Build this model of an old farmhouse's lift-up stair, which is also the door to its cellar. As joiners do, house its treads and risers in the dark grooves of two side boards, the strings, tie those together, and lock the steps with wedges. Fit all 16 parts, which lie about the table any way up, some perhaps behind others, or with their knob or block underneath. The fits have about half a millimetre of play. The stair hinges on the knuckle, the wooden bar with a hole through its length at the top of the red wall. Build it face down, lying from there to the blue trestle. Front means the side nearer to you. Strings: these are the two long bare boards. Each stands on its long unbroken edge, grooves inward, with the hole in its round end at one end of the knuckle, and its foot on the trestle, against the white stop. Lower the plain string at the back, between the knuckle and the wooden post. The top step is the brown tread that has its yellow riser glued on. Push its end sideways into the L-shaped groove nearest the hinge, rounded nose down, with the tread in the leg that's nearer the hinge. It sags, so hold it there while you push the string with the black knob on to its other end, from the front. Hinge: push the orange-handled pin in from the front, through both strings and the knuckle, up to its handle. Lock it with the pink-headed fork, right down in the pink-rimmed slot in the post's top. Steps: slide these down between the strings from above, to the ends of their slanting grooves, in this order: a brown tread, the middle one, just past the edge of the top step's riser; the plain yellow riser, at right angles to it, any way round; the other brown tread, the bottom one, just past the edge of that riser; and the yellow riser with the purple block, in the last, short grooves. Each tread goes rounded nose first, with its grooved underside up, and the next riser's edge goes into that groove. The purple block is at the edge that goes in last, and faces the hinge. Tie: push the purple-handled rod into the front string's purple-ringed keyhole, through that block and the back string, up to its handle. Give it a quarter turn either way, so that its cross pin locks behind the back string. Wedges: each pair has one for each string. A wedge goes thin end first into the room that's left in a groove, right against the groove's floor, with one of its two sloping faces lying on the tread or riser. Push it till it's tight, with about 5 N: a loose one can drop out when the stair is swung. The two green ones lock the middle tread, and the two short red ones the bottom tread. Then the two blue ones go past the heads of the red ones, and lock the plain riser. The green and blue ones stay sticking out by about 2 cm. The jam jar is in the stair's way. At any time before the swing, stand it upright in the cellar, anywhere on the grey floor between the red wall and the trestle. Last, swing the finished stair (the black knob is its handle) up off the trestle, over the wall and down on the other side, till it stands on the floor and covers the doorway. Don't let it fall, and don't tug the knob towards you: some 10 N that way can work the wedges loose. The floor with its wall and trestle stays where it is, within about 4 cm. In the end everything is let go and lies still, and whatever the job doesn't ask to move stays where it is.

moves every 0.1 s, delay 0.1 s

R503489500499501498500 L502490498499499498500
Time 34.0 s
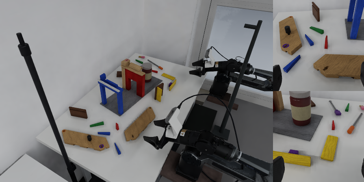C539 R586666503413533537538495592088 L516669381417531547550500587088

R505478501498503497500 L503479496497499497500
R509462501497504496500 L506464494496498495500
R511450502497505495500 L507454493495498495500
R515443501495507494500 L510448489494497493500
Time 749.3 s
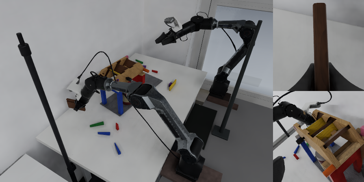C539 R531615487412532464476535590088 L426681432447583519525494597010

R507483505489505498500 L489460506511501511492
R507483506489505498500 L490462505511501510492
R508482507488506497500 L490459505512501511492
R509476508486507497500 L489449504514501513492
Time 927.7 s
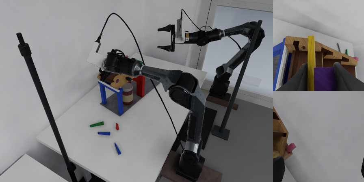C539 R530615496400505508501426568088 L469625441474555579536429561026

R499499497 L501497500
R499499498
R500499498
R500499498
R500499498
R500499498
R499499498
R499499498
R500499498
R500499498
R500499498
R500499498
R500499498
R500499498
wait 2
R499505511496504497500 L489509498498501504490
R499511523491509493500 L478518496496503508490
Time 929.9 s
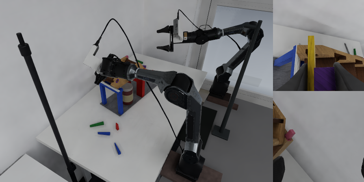C539 R530621504404519518502436577088 L463631440472556578546436562026

R505526519480510487500 L500513506
R507526517479509487500 L501508506
R507524510479506488500 L502505505
R506522504478502488500 L502504504
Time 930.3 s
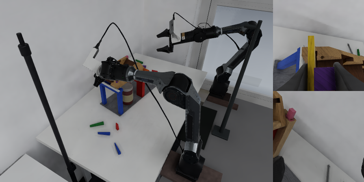C539 R531628508409535523503452588088 L463633440471555579547437561026

R504518494477498490500 L502505504
R502514487477496492500 L503505504
R501509481477495493500 L502504504
R501507477477493494500 L502504504
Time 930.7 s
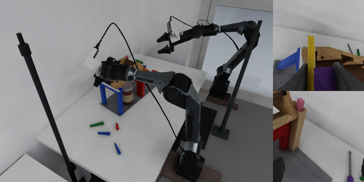C539 R532632506413547512500475597088 L463633440471555579547437561026

R501501473476491496500 L502504504
R500497469476489498500 L502504504
R499489466476487500500 L502504504
R499485465477486502500 L502504504
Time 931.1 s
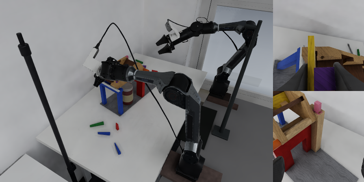C539 R531631500413550496494497600088 L463633440471555579547437561026

R501488471482488501500 L502504504
R502487474484488502500 L502504504
R502486475486489502500 L501503502
R502485475486488503500 L501502501
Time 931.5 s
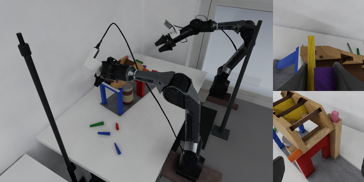C539 R530627495413545482486512598088 L463634441472555579547437561026

R503486475487489503500
R504488477489490503500
R504489478490490502500
R504488479490490502500
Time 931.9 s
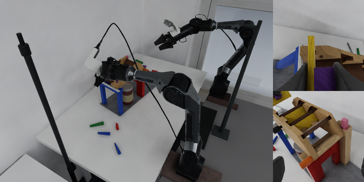C539 R529623492412541475481518597088 L463634441472555579547437561027

R504488479490490502500
R505488479490490503500
R505489480490490502500
R505491481492491502500
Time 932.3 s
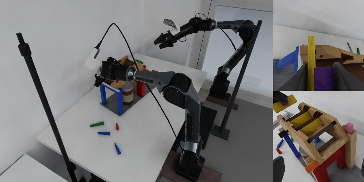C539 R529620491411537472479521595088 L463634441472555579547437561027

R506494482493492501500
R506495482493492501500
R506496482493492500500
R506496482493492500500
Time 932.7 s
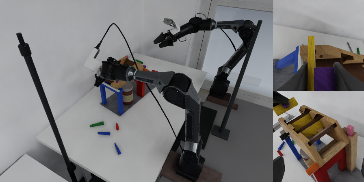C539 R529620491411536472478522595088 L463634441472555579547437561027

R506496482493492500500
R506496482493492500500
R506496482493492500500
R506496482493492500500
R506496482493492500500
R506497485494493500500
R505498488496494500500
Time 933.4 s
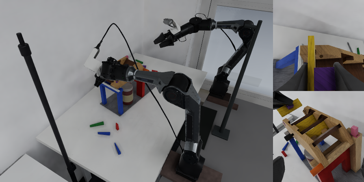C539 R529619489412535467475525594088 L463634441472555579547437561027

R504499492498496500500
R504500493499496500500
R503500493499496499500
R503500493499496499500
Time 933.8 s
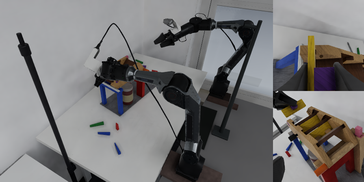C539 R529619488412534466474526593088 L463634441472555579547437561027

R503500493498497499500
R503501494499497499500
R503501494499497499500
R503501494499497499500
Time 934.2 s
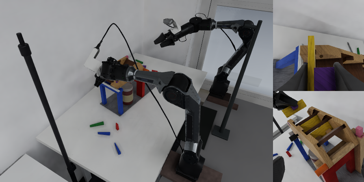C539 R529618488412534466474526593088 L463634441472555579547437561027

R503501494499497499500
R503501494499497499500
R503501494499497499500
R503501494499497500500
R503501495
R502501496
R502501497
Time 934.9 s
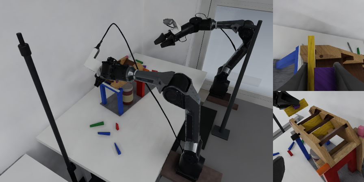C539 R530618487413534465473526593088 L463634441472555579547437561027

R502501497
R502501497
R502501497
R502501497
R502501497
R502501497
R501500498
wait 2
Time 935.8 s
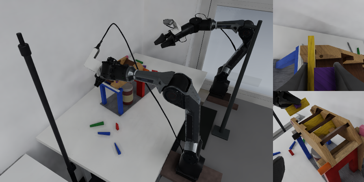C539 R530619487413534464472527592088 L463634441472555579547437561027

hold
L500502501
L501503502
L502505502
L502505503
L502502502
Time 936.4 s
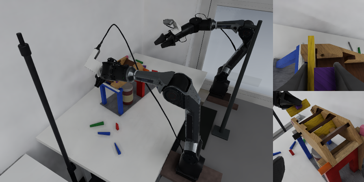C539 R530619487413534464472527592088 L464636442473556578547437562027

hold
L500498501
L500498501
L501498501
L501498501
L500498501
L500498501
L500498500
L501498500
L500498501
L501498501
L500498500
L500498500
hold
L500498500
L500498500
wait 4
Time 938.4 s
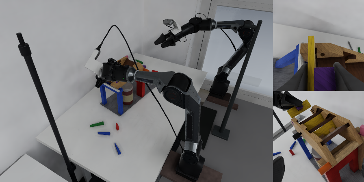C539 R530619487413534463472527592088 L464636442473556579547437561027

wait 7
L502502502
L503505504
L504507505499500500490
L506509507
L506510507
L506511507
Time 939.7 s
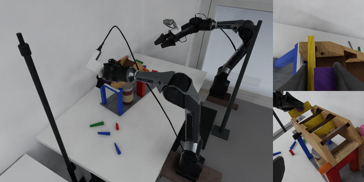C539 R530619487413534463472527592088 L465638444473556578547437562027

L506510507
L506510506
L507511507
L508513508
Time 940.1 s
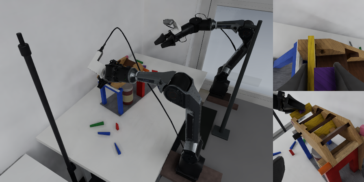C539 R530619487413534463472527592088 L466640445472555578548437562027

L507512507
L506510507
L506510507
L506509506
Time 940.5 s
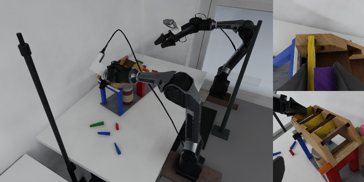C539 R530619487413534463472527592088 L467642446472555578547437562027

L505508505
L505506504
L504505503
L504505503
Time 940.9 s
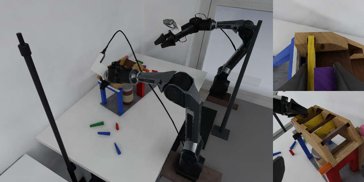C539 R530619487413534463472527592088 L467643447472555578547437562027

L504505503
L504505503
L504505503
L504505503
L503504502
L503503502
L503502501
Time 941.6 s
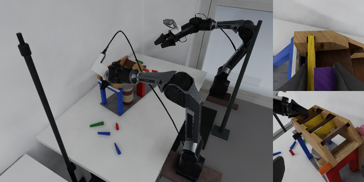C539 R530619487413534463472527592088 L468644447471556578548438562027

L503502501
L503502501
L503502501
L502502501
L502502501
L502502501
L502502501
L502502501
L502502501
L502501501
L501501501
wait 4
L501500500499501499524
L501500500499501499524
L500500500500500499520
L496497498
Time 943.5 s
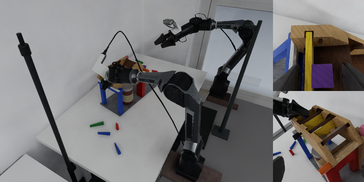C539 R530619487413534463472527592088 L470645448475557578546436562049

L494496497
L494496497
L494496497
L495494494
L496491491
L497489489
L497487487
L499484482
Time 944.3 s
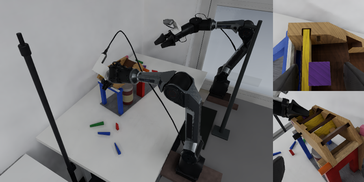C539 R530619487413534463472527592088 L471644448476557579547436561050

L499482478500498503500
L500482475499498503500
L501482475
L499487480
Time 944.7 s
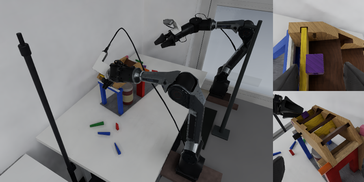C539 R530619487413534463472527592088 L472639444475557579548436561050

L497493486
L495497490
L494498492
L494498492
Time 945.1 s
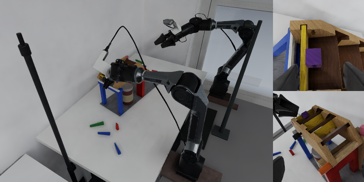C539 R530619487413534463472527592088 L473638442475557578548437561050

L493498492
L493497492
L494497492
L494497492
L493497492
L493497492
L493497492
L493497492
L493497492
L495497494
L497498496
L498499498
